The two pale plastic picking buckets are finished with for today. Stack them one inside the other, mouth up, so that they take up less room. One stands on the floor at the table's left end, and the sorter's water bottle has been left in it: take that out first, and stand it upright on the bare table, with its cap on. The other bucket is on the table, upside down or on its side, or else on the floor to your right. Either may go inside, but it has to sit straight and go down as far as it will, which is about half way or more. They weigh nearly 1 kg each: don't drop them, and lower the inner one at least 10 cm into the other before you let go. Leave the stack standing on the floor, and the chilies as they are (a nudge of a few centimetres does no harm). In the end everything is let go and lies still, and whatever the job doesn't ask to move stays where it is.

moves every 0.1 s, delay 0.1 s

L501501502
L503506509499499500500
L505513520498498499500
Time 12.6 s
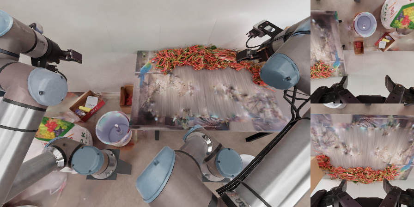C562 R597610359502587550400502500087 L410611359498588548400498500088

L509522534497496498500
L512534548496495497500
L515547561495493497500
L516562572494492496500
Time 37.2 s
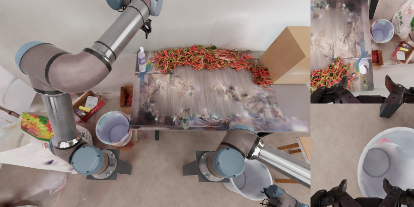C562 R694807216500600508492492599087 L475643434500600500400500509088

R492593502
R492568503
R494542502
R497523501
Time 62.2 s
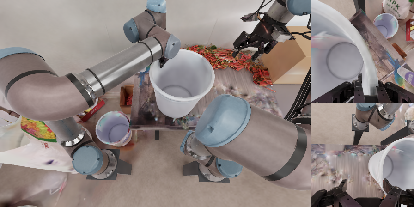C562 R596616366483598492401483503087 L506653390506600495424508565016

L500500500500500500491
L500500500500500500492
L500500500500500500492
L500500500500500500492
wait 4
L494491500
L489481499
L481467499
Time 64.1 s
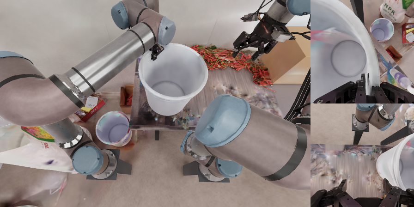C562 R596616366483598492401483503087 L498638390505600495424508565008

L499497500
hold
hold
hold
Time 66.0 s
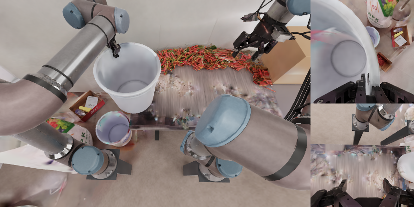C562 R596616366483598492401483503087 L439643398505599492432510572008

L397513480497506499492
L401513474498506499493
L412511472498505498493
L421510471498505498493
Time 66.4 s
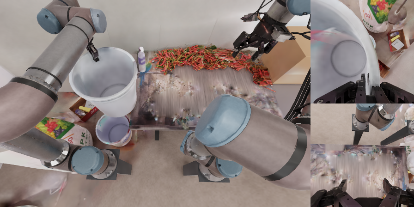C562 R596616366483598492401483503087 L415646393506599490435512575008

L437509475498504499493
L457506482499503499493
L474505488
L486503493
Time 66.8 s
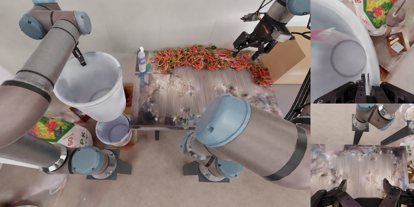C562 R596616366483598492401483503087 L399648387507599488438514578008

L493502496
L496502498
L498501498
L499501499
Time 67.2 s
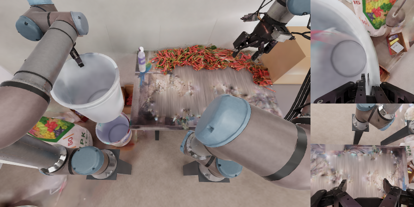C562 R596616366483598492401483503087 L397648386507599488439514578008

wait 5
L500505502
L498518508
L495538516
L491564525
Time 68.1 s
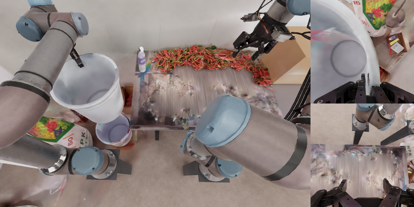C562 R596616366483598492401484503087 L397650387507599488439514578008

L486589530
L482612532
L479632528
L483607520
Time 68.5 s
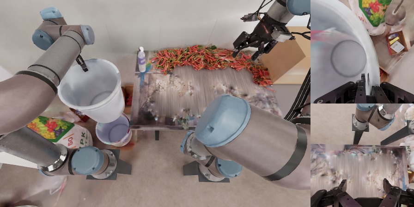C562 R596616366483598492401484503087 L394668393507599488439514578008

L481615512
L480622503
L479633494
L483607492
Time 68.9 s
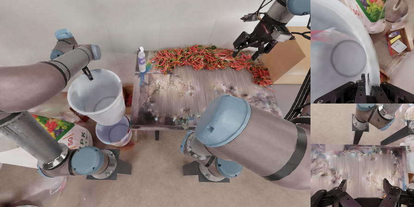C562 R596616366483598492401484503087 L390697397507599488439514578008

L483608484
L484604476
L484604470
L486597467
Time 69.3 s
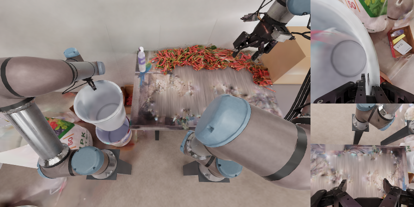C562 R596616366483598492401484503087 L385724394507599488439514578008

L488582468
L492561473
L495540481
L497523488
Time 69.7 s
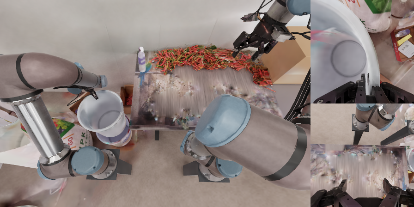C562 R596616366483598492401484503087 L382745386507599488439514578008

L498512494
L499506497
L499503498
L499502499
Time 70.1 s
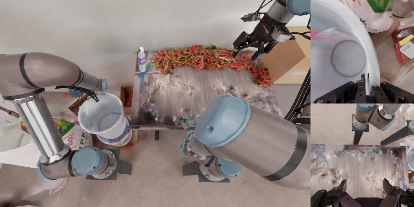C562 R596616366483598492401484503087 L382748385507599488439514578008

L499502499
hold
hold
hold
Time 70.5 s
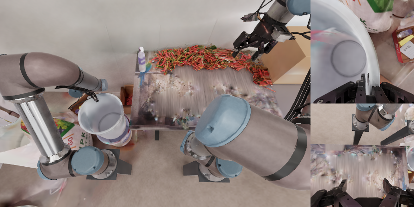C562 R596616366483598492401484503087 L382748384507599488439514578008

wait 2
L500506502
L500524506
L499550510
L499579512
L499604510
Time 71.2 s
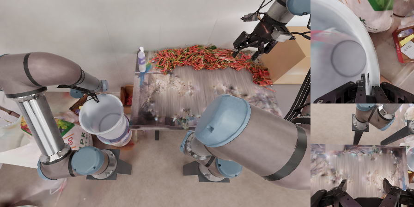C562 R596616366483598492401484503087 L382754385507599488439514578008

L500621504
L501626497
L502617491
L502593490
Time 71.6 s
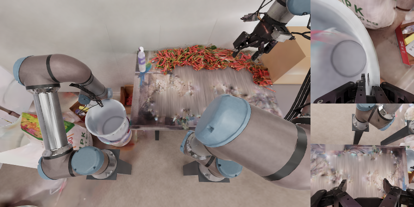C562 R596616366483598492401484503087 L382780387507599488439514578008

L502563491
L501537494
L501519497
L501509499
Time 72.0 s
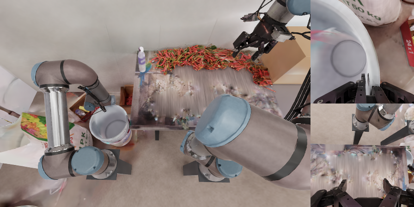C562 R596616366483598492401484503087 L382799385507599488439514578008

L501504499
hold
hold
hold
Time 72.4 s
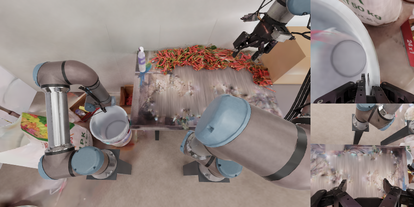C562 R596616366483598492401484503087 L382800384507599488439514578008

L500503501
L500507501
L500511501
L500514501
L500515500
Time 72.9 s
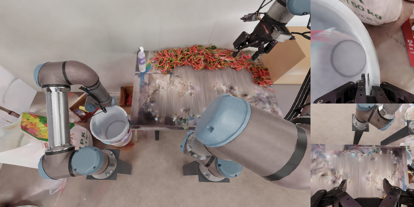C562 R596616366483598492401484503087 L382801384507599488439514578008

L500515500
L500515500
L500500500
L500500500
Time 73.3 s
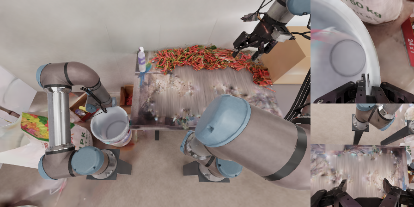C562 R596616366483598492401484503087 L382804385507599489439513578007

L500498499
L500497499
L500497499
L500498499
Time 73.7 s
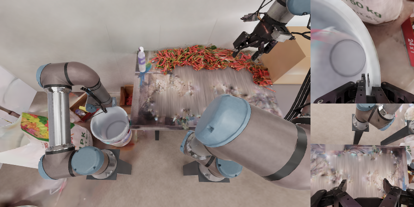C562 R596616366483598492401484503087 L382804385507599488439514578007

L500498500
hold
hold
L500498500501500500540
L500498500501500500540
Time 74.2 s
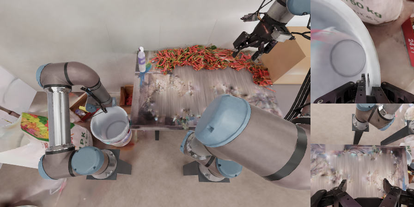C562 R596616366483598492401484503087 L382804385507599488439514578008

L500497500501500500540
L500497501500500500540
L499497501500500500540
L499496502500500500527
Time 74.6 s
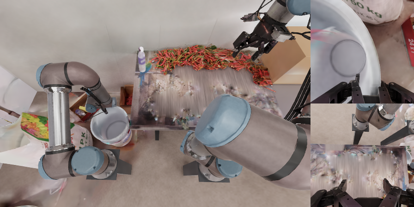C562 R596616366483598492401484503087 L382804385507599488439514578040

L499486501500500500514
L499475502500500500513
L499456501
L499440500
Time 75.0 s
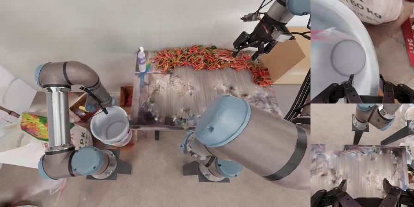C562 R596616366483598492401484503087 L382801385507599488439514578060

L499428501
L498420502
L496416505
L494414508
